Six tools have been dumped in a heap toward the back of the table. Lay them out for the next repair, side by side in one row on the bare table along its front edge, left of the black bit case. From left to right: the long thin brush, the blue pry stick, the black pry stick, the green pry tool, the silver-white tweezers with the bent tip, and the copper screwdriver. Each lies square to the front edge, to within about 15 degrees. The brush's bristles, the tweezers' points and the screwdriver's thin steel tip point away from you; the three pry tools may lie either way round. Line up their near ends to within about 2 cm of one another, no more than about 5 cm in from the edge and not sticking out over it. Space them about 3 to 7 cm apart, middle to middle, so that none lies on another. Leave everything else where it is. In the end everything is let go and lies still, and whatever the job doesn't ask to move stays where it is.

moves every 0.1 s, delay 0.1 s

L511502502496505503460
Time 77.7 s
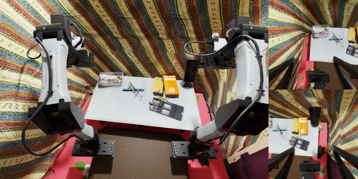C551 R587612375500588547600501498098 L440610375499588548600502499099

L522503504493511506460
L533508506491514508460
L535513506491514509461
L529513503492510508471
L527516503492508507490
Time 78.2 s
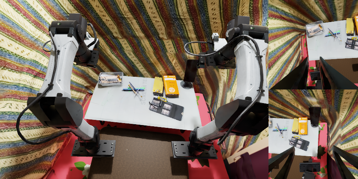C551 R587612375500588547600501498098 L452613378501591541598508480025

L528519504493507507500
L531521506493508507500
L522518504494505505500
L521521506494504505500
L524523507494505505500
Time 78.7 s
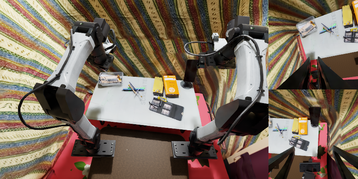C551 R587612375500588547600501498098 L465620379500595532593512466020

L531527508494508506500
L525522508495506504500
L523524508495506504500
L524524508495507504500
L530529508494510505500
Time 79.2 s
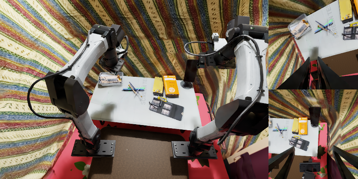C551 R587612375500588547600501498098 L476629381498597525588513455020

L524525506495508504500
L522527506495508504500
L523527506495509503500
L529532506494511504500
L524528505494510503500
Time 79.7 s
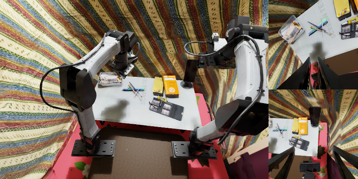C551 R587612375500588547600501498098 L487638384497598518582513444020

L523529505494510503500
L524529505494511502500
L529533504493513502500
L525527503494511501500
L524527504494511500500
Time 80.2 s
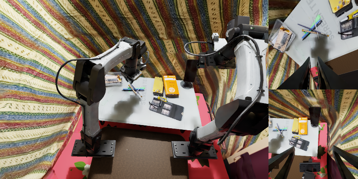C551 R587612375500588547600501498098 L496651385493599510574512433020

L524527505494512499500
L527531505493513499500
L523528503494511500500
L518526501493512500500
L514522501494512499500
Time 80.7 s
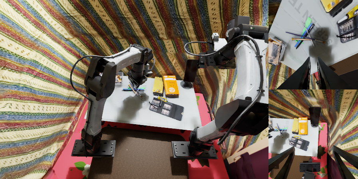C551 R587612375500588547600501498098 L503663387493600504564507424020

L512521501493512499500
L510520499493511499500
L508514498495509499500
L506511497496506499500
L505510497497504499500
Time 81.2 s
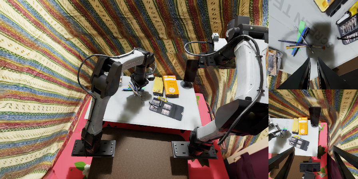C551 R587612375500588547600501498098 L506670388493600499556503417020

L504512496497503499500
L503515495496502500500
L502518493496502500500
L501518493496502501500
L501516493496502501500
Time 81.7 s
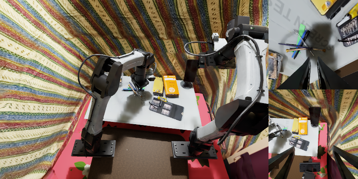C551 R587612375500588547600501498098 L507672389495600501555503416020

L501512494495525500500
L501510494494549500500
L500510492493568501500
L500509492492577501500
L500509492492582501500
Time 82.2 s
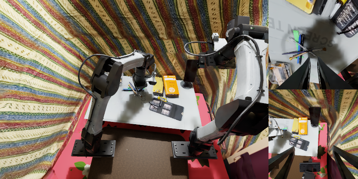C551 R587612375500588547600501498098 L507673390495600501516502401020

L500509492492584501500
L500508492492586501500
L500508492492586501500
L500508492493563501500
L500508492494540501500
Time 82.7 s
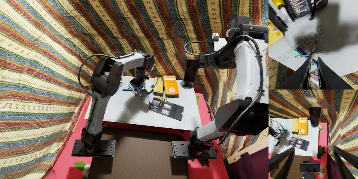C551 R587612375500588547600501498098 L507674389496600501428498431020

L499508491494521501500
L499508491494512501500
L499508490494507502500
L499508490494504502500
L499507491495502501500
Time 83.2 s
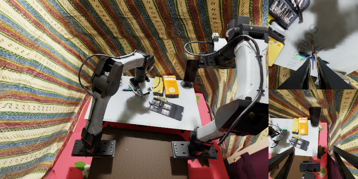C551 R587612375500588547600501498098 L507674390495600501413496451020

L499504492496501501500
L499500493
L499500495
L499500497
hold
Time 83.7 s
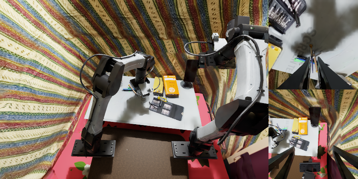C551 R587612375500588547600501498098 L507675388495600497412494453020

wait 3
L502503500
L505506499
L505510500
L504513501
L503513503
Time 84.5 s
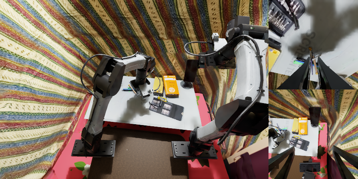C551 R587612375500588547600501498098 L507677386493600496412492454020

L503510505
L504508506502499498500
L504508506503499498500
L504510506502499498500
L503509505
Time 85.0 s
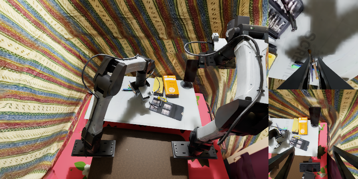C551 R587612375500588547600501498098 L507681386493600495412492454020

L504505506
L503503506
L503501506
L503501505
L503501505
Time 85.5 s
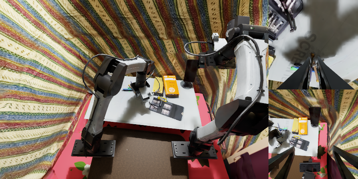C551 R587612375500588547600501498098 L508682386494600495412492454020

L502501504
L501501503
L501500502
hold
hold
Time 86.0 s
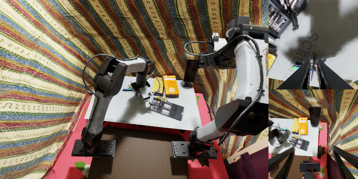C551 R587612375500588547600501498098 L508682387495600497412494453020

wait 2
L500500500500500500495
L500500500500500500495
L500500500500500500491
L500500500500500500493
L500495500500500500495
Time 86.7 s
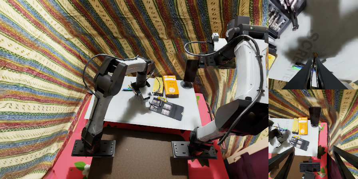C551 R587612375500588547600501498098 L508683387495600497412494453010

L500491500500500500495
L500483500500500500495
L500475501
L495469500
L489466499
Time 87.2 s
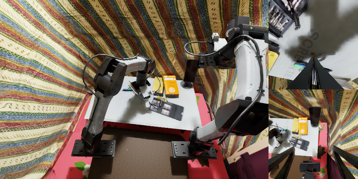C551 R587612375500588547600501498098 L509680387495600497412494453006

L476465496500500501505
L465461499
L468462500503501499500
L478472498503479500500
L489483495503457502500
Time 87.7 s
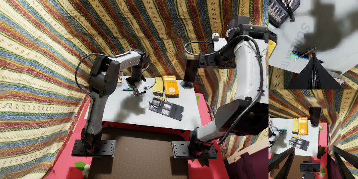C551 R587612375500588547600501498098 L501671388495600496414494449006

L494490495503438503500
L496491495504426503500
L496491496504421503500
L496491497505418503500
L497490497505416503500
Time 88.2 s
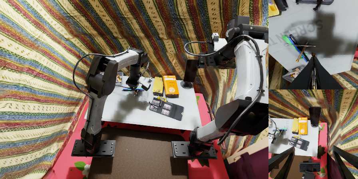C551 R587612375500588547600501498098 L499670388495600496473494404006

L497491497505415503500
L497491498505415503500
L497491498506415503500
L485491498504433502500
L472492499502451502500
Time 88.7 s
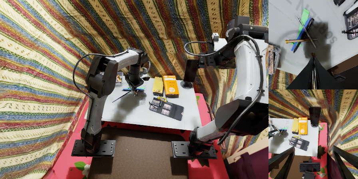C551 R587612375500588547600501498098 L499671387494600495566500425006

L461493500501466501500
L455490504502475500500
L460490503503482499500
L462492504504486499500
L462495504503488499500
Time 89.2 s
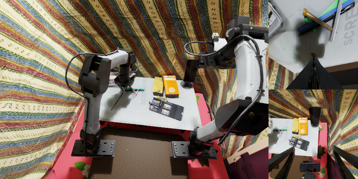C551 R587612375500588547600501498098 L484673386494599487591500458006

L464496505503489499500
L462499506503489500500
L463501505504490500500
L465502504504491501500
L471504505504491501500
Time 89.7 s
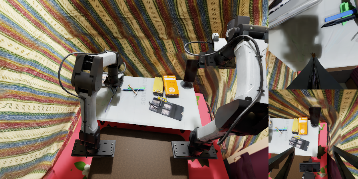C551 R587612375500588547600501498098 L468677386497598482597499476006

L479504507504491501500
L484504506504492501500
L488504505503493502500
L492506503502496502500
L495507503502498502500
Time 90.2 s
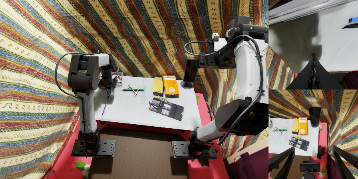C551 R587612375500588547600501498098 L461680386498599483599499487006

L496509502
L496510502
L496510502
L496510502
L496507502
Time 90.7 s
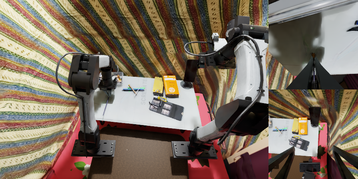C551 R587612375500588547600501498098 L461684386498599483599499488006

L496505502
L496502503
L496501502
L496501501
L496500501
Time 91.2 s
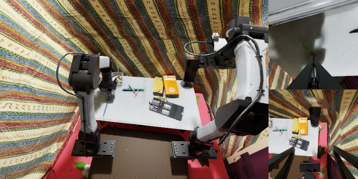C551 R587612375500588547600501498098 L461685387499599484599499488006

L496500501
L497500500
L497500500
L498499500
L498499501
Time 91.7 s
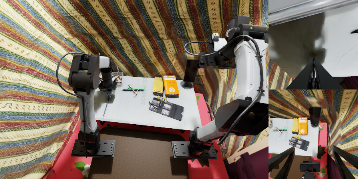C551 R587612375500588547600501498098 L461685387498599484599500488006

L498499501
hold
hold
hold
hold
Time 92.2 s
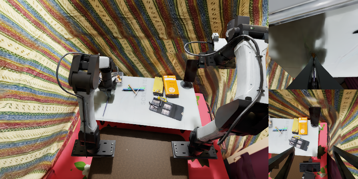C551 R587612375500588547600501498098 L460685387497599484599501488006

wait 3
L501501501
L501504501
L501504501501500499515
L500503500500500499515
L501501498500500500509
L501500498
L501488498
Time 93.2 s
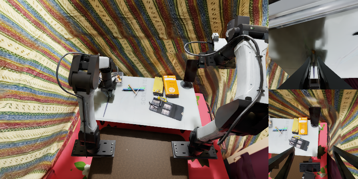C551 R587612375500588547600501498098 L460686387498599485599501488020

L501477498
L511467501500504499500
L522460506502508499500
L533463508502509499500
L543470505501510499500
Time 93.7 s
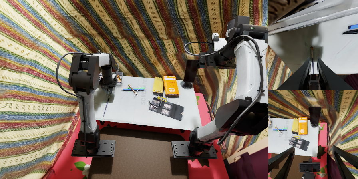C551 R587612375500588547600501498098 L463679389497599486599501485020

L545477502500509499500
L533486499498506499500
L532494499497505500500
L535498500496505500500
L542498504497505500500
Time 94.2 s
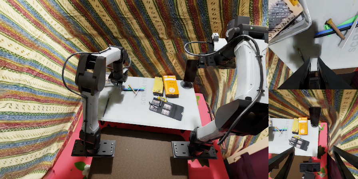C551 R587612375500588547600501498098 L478671393496599490596501473020

L536498502497505499500
L536498501497505499500
L537499501497505500500
L541500504498505500500
L536501501497505500500
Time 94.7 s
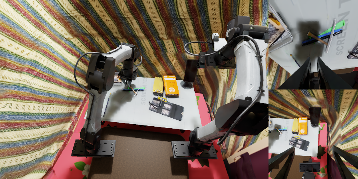C551 R587612375500588547600501498098 L492670397495600491594501466020

L530504498497505500500
L524506497497505500500
L523507498497505500500
L521507498497505500500
L516505497497504500500
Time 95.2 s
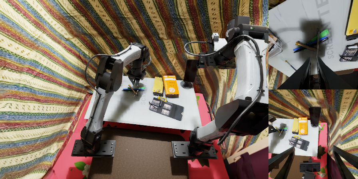C551 R587612375500588547600501498098 L503672399495600492591501459020

L509507495497503500500
L505509495497501500500
L504512495
L504515495
L504517495
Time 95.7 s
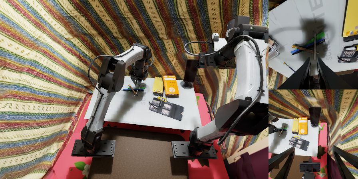C551 R587612375500588547600501498098 L506673399494600492590502457020

L505516497
L506514497
L506511497
L505510497
L505509496
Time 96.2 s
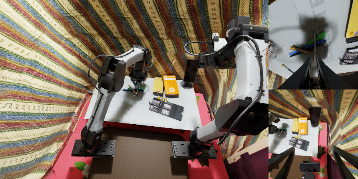C551 R587612375500588547600501498098 L505675399494599492590502457020

L505509496
L504508496
L504507496
L503505497
L503502498
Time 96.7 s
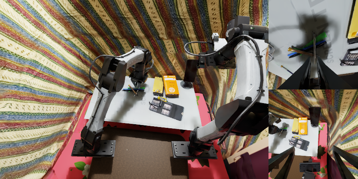C551 R587612375500588547600501498098 L506677399494599491590502457020

hold
hold
hold
hold
L500505500501500500500
L499510500502500499500
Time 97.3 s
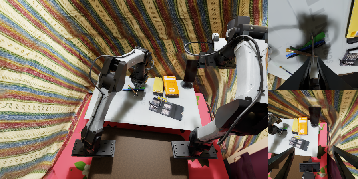C551 R587612375500588547600501498098 L507678398494599490590501457020

L499512500
L501507502503500499500
L503501506505500498500
L503501506504500498500
L501501504503500498500
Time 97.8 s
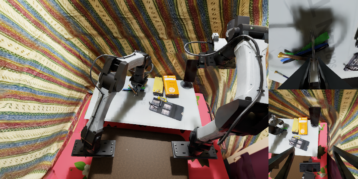C551 R587612375500588547600501498098 L506684397494599489590501457020

L502501504503500498500
L501500503
L501497503
L501497503
L501496503
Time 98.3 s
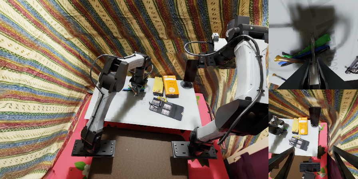C551 R587612375500588547600501498098 L506686397494599490590501457020

L500496503
L500497502
L500497502
L500497502
L500497502
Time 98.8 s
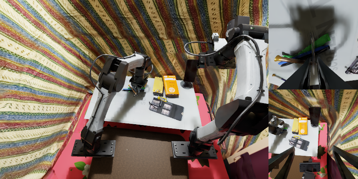C551 R587612375500588547600501498098 L506686397495599490590501457020

L500497501
L500497501
L501497501
L501497501
L501497501
L500497501
L501497501
L501498501
L500498500
L499498500
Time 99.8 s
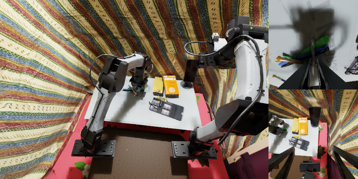C551 R587612375500588547600501498098 L507686398496600492590501457020

L499498500
L500498499
L500498499
L500498499
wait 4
L499500500500500501495
L500500500500500501495
L500500500500500500492
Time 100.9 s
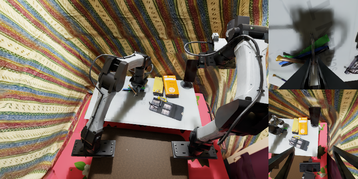C551 R587612375500588547600501498098 L506685398495600492590501457016

L500500501500500500493
L500494501500500500495
L500489501500500500495
L500480501500500500495
L499474499
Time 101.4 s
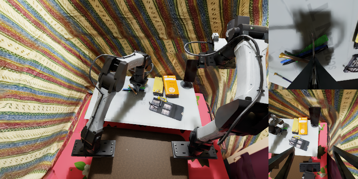C551 R587612375500588547600501498098 L507683398496600492590501457005

L498471494
L497471489
L497479481499496496505
L498487476500492491500
L498497465500489488500
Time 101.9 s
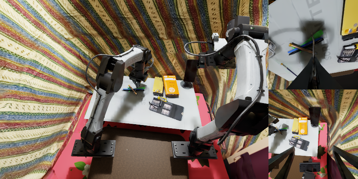C551 R587612375500588547600501498098 L506673396498600493591499458005

L501503462501488486500
L505506469502489487500
L508508472502488486500
L510510471502488485500
L510510471501489486500
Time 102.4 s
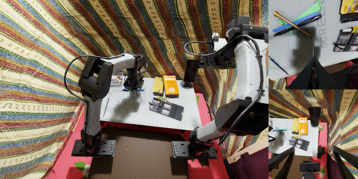C551 R587612375500588547600501498098 L502671379511599492595487470005

L509510469501489486500
L510511470502489485500
L509512470501490486500
L509514477500490486500
L511515487500490485500
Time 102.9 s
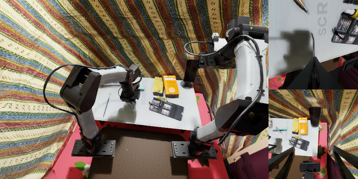C551 R587612375500588547600501498098 L501674363525597494595474483005

L510517491500491486500
L509514495500493489500
L510512500501495492500
L509511504501497494500
L507513504501499496500
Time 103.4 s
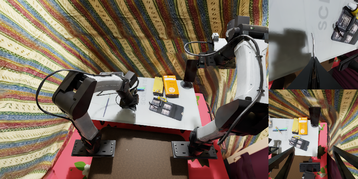C551 R587612375500588547600501498098 L502679358536593496593464491005

L505515502
L504517500
L502520499
L501519499
L501517498
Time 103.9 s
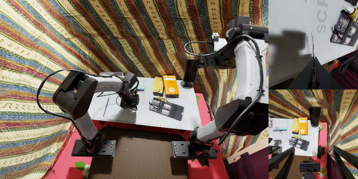C551 R587612375500588547600501498098 L504680359538592499592462490005

L502513498
L502512498
L501512498
L501512497
L500510497
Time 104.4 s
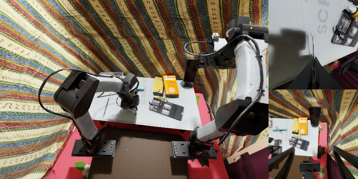C551 R587612375500588547600501498098 L504682359539592498592461490005

L500506498
L501502501
hold
hold
hold
